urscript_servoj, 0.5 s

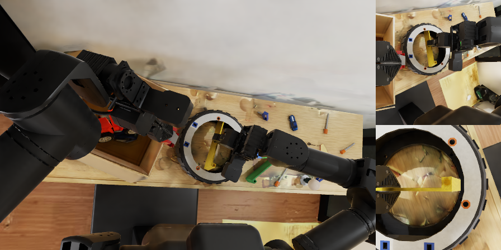R joints -110 -59 120 -134 3 6 75, 324 -152 92, 5 -2 -100, 33 94 0, 5. L joints 6 137 29 -111 85 10 -77, 314 113 419, -20 -54 -82, -94 34 0, 0. Camera 277 230 1019, 9 -27 -96, 8 -96 28
servoj([-1.9136, -1.0355, 2.0861, -2.3473, 0.0588, 0.1005, 1.3133]) # right
rq_move(243) # right
servoj([0.1052, 2.3959, 0.5099, -1.9327, 1.4809, 0.1807, -1.3473]) # left
rq_move(255) # left

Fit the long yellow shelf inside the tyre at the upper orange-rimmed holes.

servoj([-1.9032, -1.0296, 2.1249, -2.4597, 0.1820, 0.2482, 1.3101]) # right
rq_move(255) # right
